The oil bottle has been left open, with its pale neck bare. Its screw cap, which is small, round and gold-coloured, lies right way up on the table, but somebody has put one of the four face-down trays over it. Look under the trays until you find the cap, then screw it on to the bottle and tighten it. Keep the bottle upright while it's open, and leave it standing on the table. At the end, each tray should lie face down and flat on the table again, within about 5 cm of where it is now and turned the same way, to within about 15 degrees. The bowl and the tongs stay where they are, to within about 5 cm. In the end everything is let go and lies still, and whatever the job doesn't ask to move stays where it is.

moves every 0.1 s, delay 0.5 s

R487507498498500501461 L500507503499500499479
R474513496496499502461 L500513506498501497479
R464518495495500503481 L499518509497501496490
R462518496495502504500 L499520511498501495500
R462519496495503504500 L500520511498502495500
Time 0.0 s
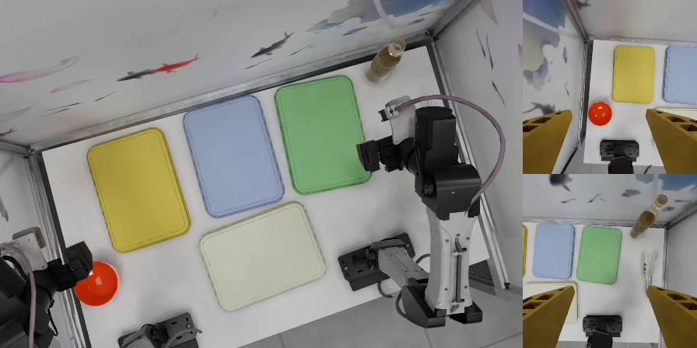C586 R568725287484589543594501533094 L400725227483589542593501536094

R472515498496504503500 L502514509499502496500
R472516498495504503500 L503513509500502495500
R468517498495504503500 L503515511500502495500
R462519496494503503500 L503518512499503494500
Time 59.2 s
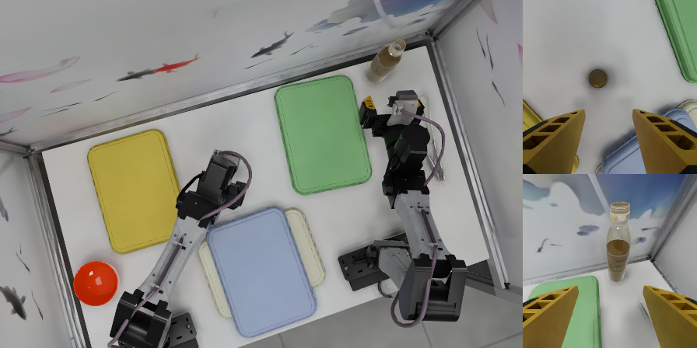C586 R581764318495541591600502505083 L482786266517595527595492471060

R504515500501504500500 L497501512504502503500
R504515499501504500500 L498501512504501503500
R503513499501504500500 L498500512504501502500
R503514499501504500500 L497501512504501502500
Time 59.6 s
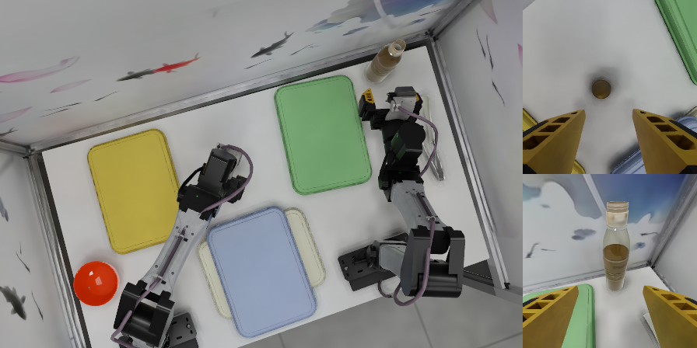C586 R582767324497532595600501503083 L482788271516594529594495465060

R502513498500504500500 L497501510503501502500
R501511496499504500500 L497499508503500502500
R501508494499503500500 L498498507503500502500
R500505494 L498497506503499501500
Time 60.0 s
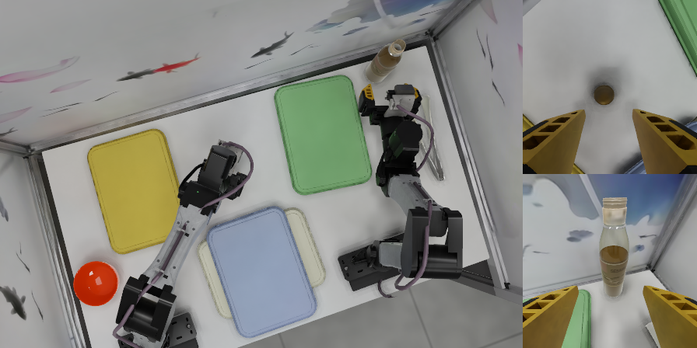C586 R582769327498527596600500502083 L481790274515594530593497462060

R500506494 L498497506503499501500
R500507493498502501500 L498497505503499501500
R500506493498502501500 L498497505503499501500
R500506493498502501500 L497498505
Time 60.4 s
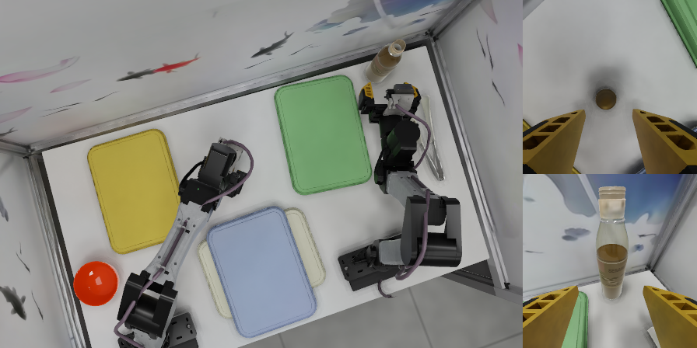C586 R583771329500525597600500500083 L481791275515594530592498461060

R500506493 L497498504
R500506493 L497498504
R500506493 L497498504
R500504494 L497498504
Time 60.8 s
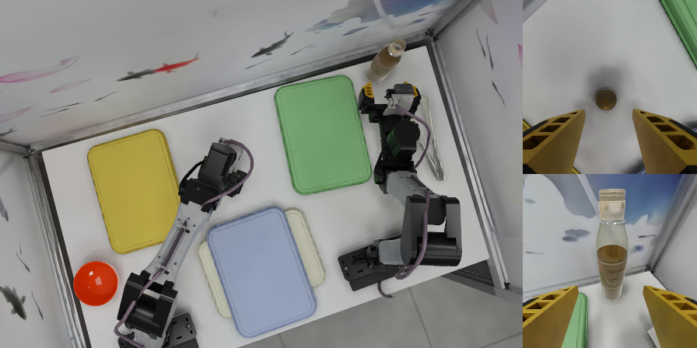C586 R583771329500524597600500500083 L481791276515594531592498461060

R500501497 L497498504
R500499498 L497498503
R500498499 L497498503
R500498499 L497499502
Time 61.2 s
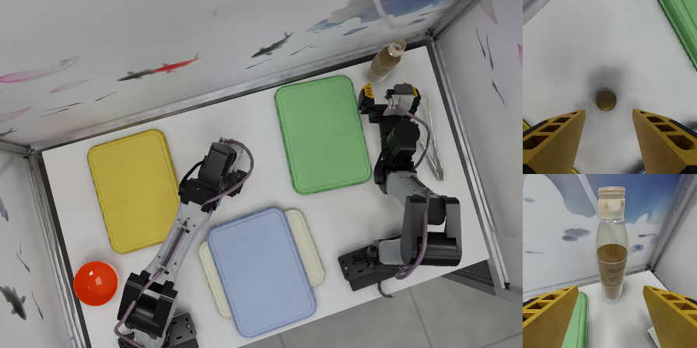C586 R583772328500525597600500500083 L481791276515594531592498461060

R500498499 L498499502
R500498499 L498499502
R500498499 L497499502
R500498499 L498499502
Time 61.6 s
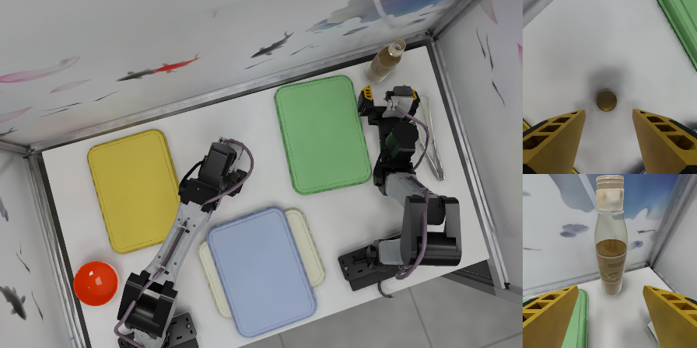C586 R583773328501526596600501499083 L481790276515594532592499461060

R500498499 L498499502
R499497499 L498499502
R499497500 L498499502
R499496500 L498499502
R500496500 L498499501
R500496500 L498499500
R500496500
R500496500
R500498512504500499500 L499508501
R500500524507500499500 L499517502
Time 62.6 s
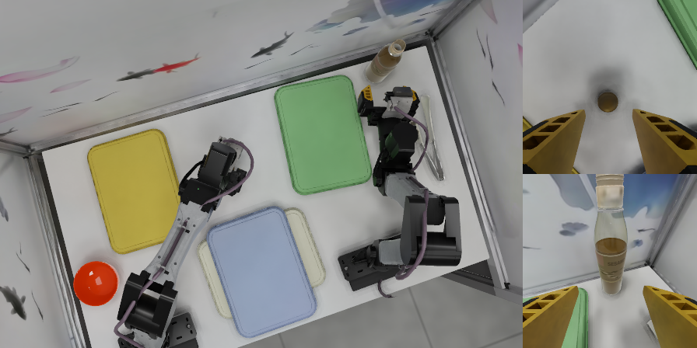C586 R583774327501527596600501498083 L481790277514593533592499461060

R501506536509500499500 L498526499
R501511542509500499500 L496534493496500502500
R501509540510500499500 L494538487493500503500
R501508537509500499500 L493537485493500503500
R500507530507500499500 L493534484493500503500
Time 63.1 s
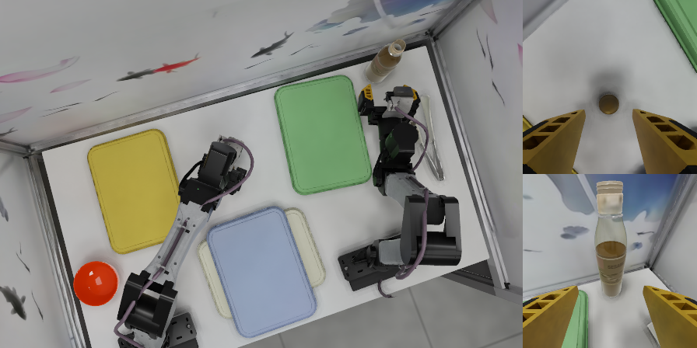C586 R583772328501523597600501498083 L481790278515592536592500462060

R500506525505500499500 L493531483492500503500
R500504517504500500500 L494524485493500503500
R500503512 L495520487494500502500
R500503509 L495518488495500502500
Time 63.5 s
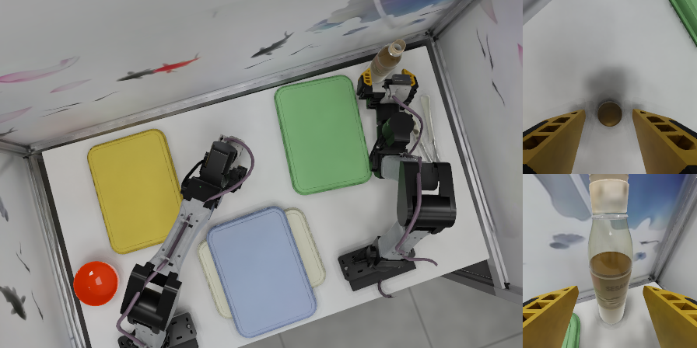C586 R584775340502512599600500498083 L481797279515592535592500462060

R500503508 L496516490496500502500
R500502507501500500460 L496516489496500502460
R500503507501500500460 L496516489495500502460
R500503507501500500460 L495516488495500502463
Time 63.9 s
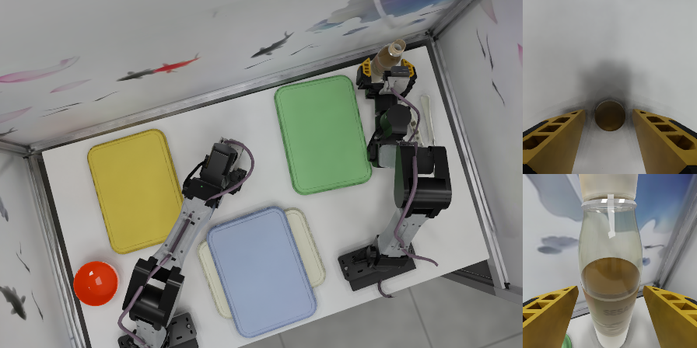C586 R584776346502507600600500498083 L481801278514593533592500462059

R499503506501500500460 L495516488495500502466
R499503507501500500460 L495516488495500502466
R499503507501500500460 L495516488495500502466
R499492508504500499490 L497503492497500501490
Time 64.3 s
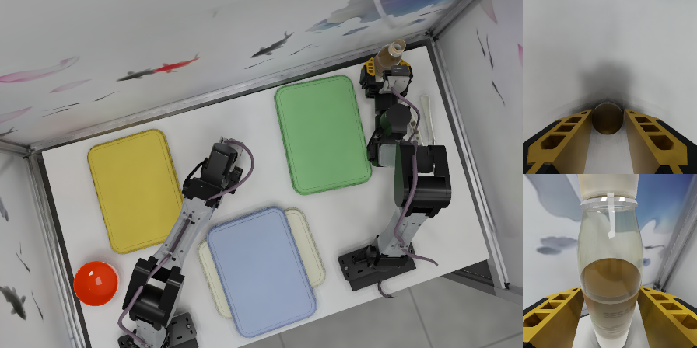C586 R584776346502506600600500498060 L481801278514593534592500462037

R499480510507500499490 L499490497499500500490
R499474510506499499490 L499478497
R499467509506499499490 L500466499
R499461509507499499490 L501453502
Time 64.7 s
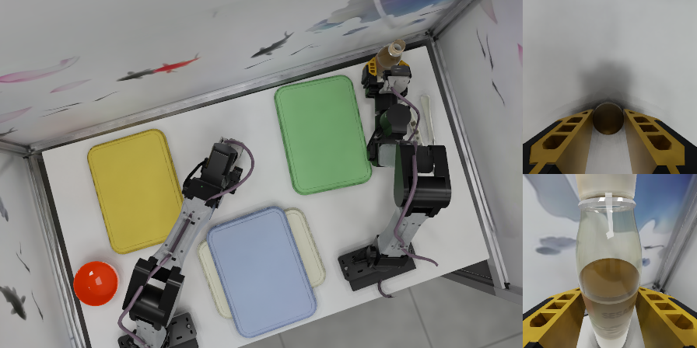C586 R584776346502506600600500498056 L481801278514593534592500462036

R499456508508499499490 L504441508506500497490
R499451508510499499490 L507431515509500496490
R499447508511499499490 L507428517511500495490
R499447509513499499490 L507439515511500495490
R499443509514500499490 L505444511509500496473
R499439509515499499490 L505445508507500497474
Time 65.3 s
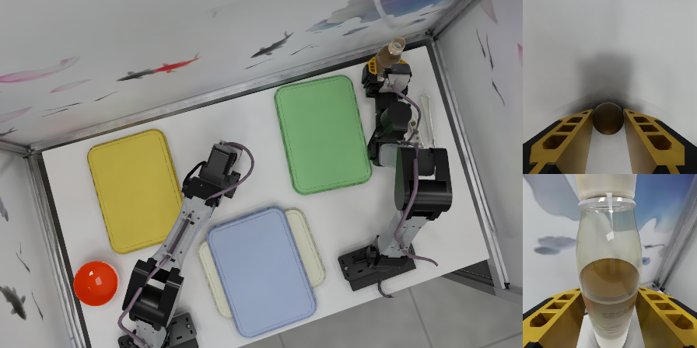C586 R584776346502510599600500498056 L479800273510596525592500462036

R500435509515499499490 L505450510508500497474
R500434510516500499490 L506456511509500496474
R500435510516500499490 L504464508508500496490
R500437510516499499490 L504467507507500497490
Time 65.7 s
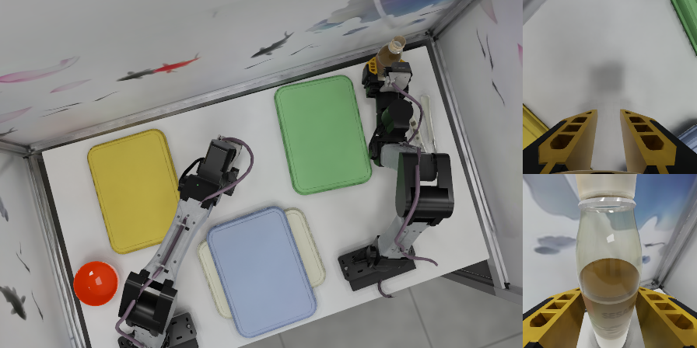C586 R584775346502514599600500498056 L479789275511596527593500462028

R500437510516500499490 L504467507507500497490
R500435511516500499490 L504466507508500497490
R500437511517499499490 L504467507508500497490
R500438512517499499490 L504467507508500497490
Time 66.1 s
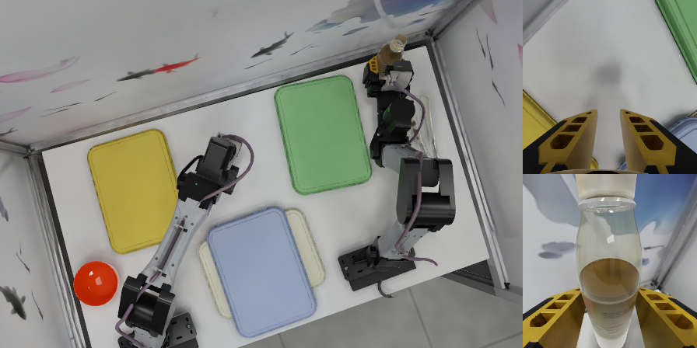C586 R584772346502515599600500498056 L480784276511596527593500462028

R500440512517500499490 L504468507507500497490
R500440512517500499490 L504468507507500496490
R500440512517500499490 L504470506507500497490
R500440512517500499490 L503475505506500497490
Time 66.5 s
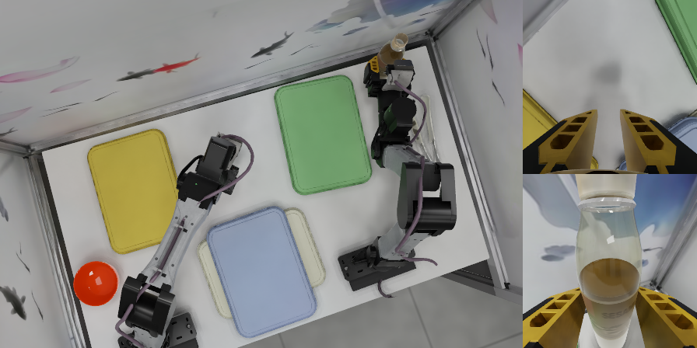C586 R584771345502516599600500498056 L480784276511596527593500462028

R500440512517499499490 L503478504505500497490
R500445511516499499490 L503479504505500498490
R499461507512499499490 L503479504505500498490
R500478505506500499490 L503479504505500497490
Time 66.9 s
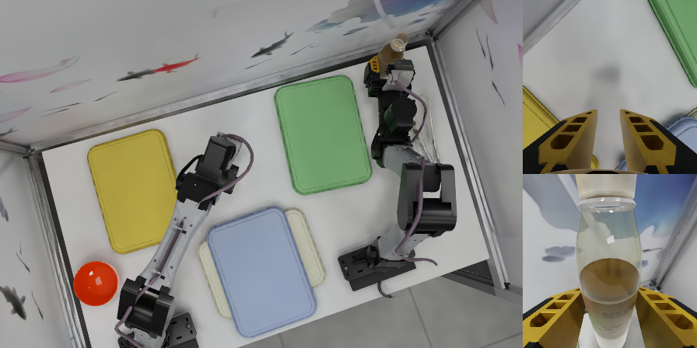C586 R584771345502516599600500498056 L480781277511595529593500462028

R499487504504499499490 L503479504505500497490
R499487504504499499490 L503479504505500498490
R499486504504499499490 L503479504505500498490
R500486504504499499490 L503479504505500497490
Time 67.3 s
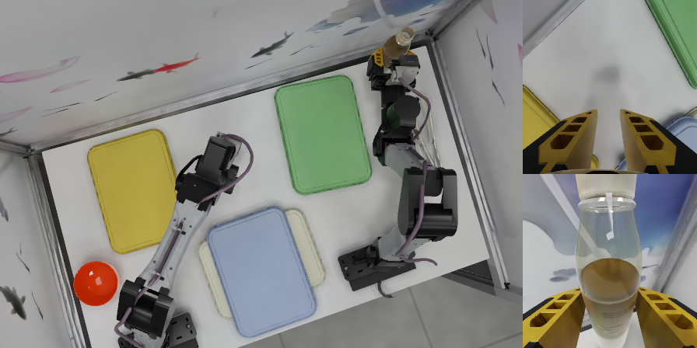C586 R584760347502506600600500498056 L480781277511595529593500462027

R499486504504499499490 L503479504505500497490
R499486504504499499490 L503479504505500498490
R499486504504499499490 L503479504505500498490
R500486504504499500490 L503479504505500497490
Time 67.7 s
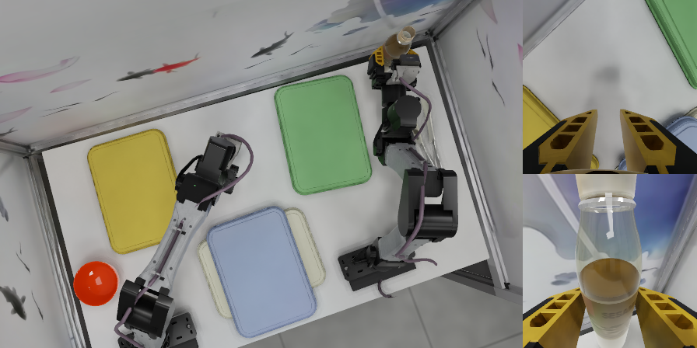C586 R584759347502505600600500498056 L480781277511595529593500462027

R499486504504499500490 L503479504505500497490
R500486504504500499490 L503479504505500497490
R500486504504500499490 L503479504505500498490
R500486504504500499490 L503479504505500498490
R500486504504499500490 L503481504504500498490
R500486504504499500490 L503485504503500498490
R499486504504499499490 L503486503503500498490
R500486504504500499490 L502487503503500498490
R500486504504500499490 L502488502503500498490
R500486504504500500490 L499502497497500501490
R499486504504499500490 L497516491492500503490
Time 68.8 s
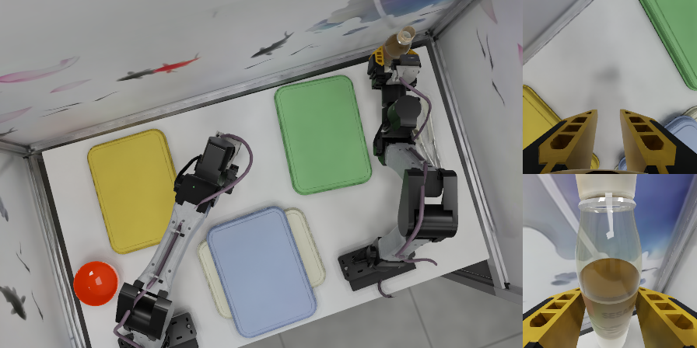C586 R584759347502505600600500498056 L480779277512594530593500462027

R499486504504499499490 L497515493492500502490
R499486504504499499490 L497527493488500504490
R500486504504500499490 L496537490484500506490
R500486504504500500490 L497536492486500505490
R500486504504500500490 L499534493488500505490
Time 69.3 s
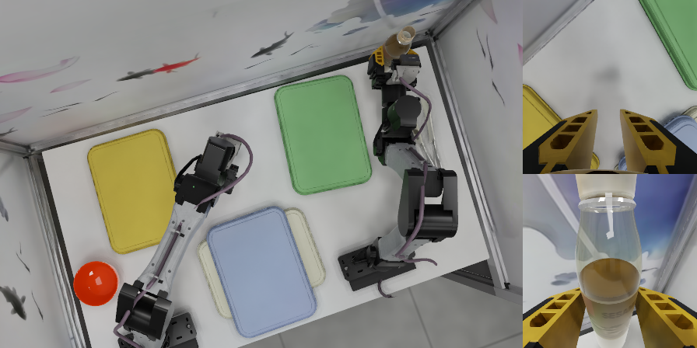C586 R584759347502505600600500498056 L480779277512595530593500462027

R499486504504499499490 L500527496490500504490
R499486504504499499490 L500525497491500503490
R499486504504499499490 L500521498493500502490
R500486504504500500490 L500520497494500502490
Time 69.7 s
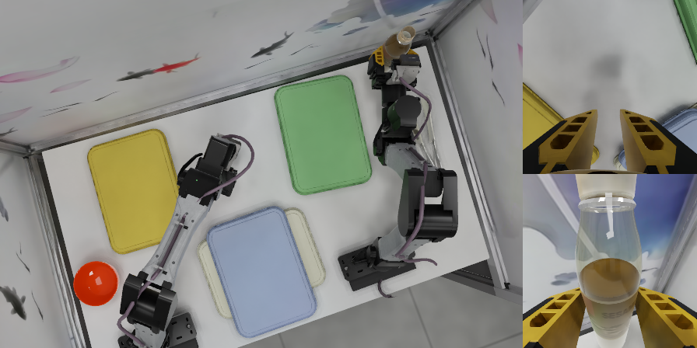C586 R584759347502505600600500498056 L478786272506598517593500462027

R500486504504500500490 L501518499496500501490
R500488503504500500490 L501518499496500501490
R499491502503499500490 L500519498496500501490
R499491502 L500517498496500501490
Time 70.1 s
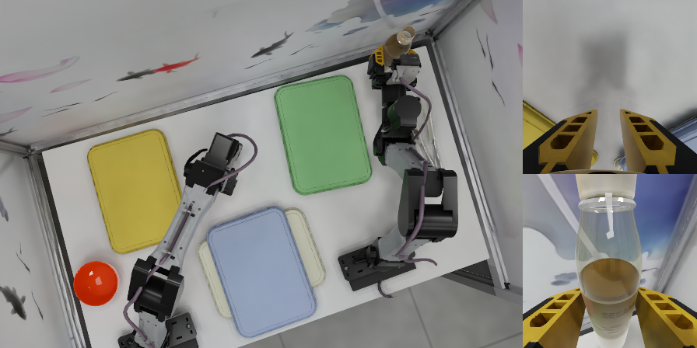C586 R584759347502505600600500498056 L477793271503600508593500462027

R500491502 L501517498497500501490
R500491502 L501518499
R500491502 L501518498
R500491502 L500518496496500501490
